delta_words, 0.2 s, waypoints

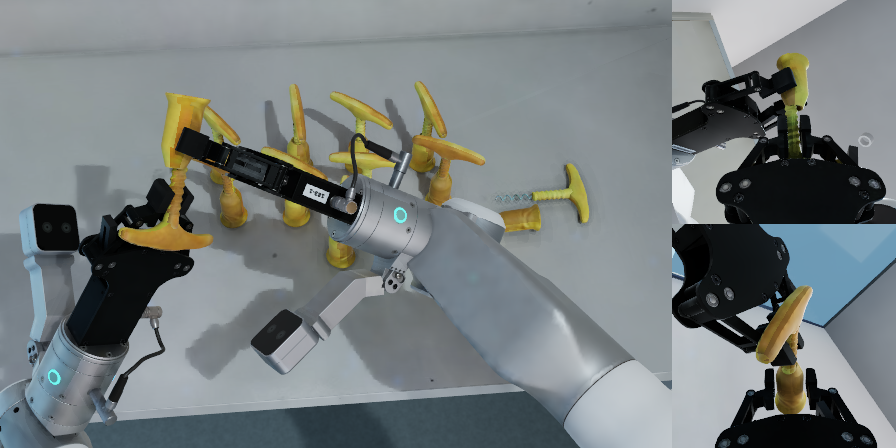R -100 514 382, -83 -55 4, 42 -67 -61, 28. L -117 540 350, 49 -74 46, -66 -66 -35, 10. Camera 870, 1 85 52, 100 -1 0

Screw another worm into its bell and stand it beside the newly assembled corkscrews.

R near 1 tipaway 0 close 28 L left 2 up 2 near 3 tipaway 3 ccw 10 tipleft 13 close 10
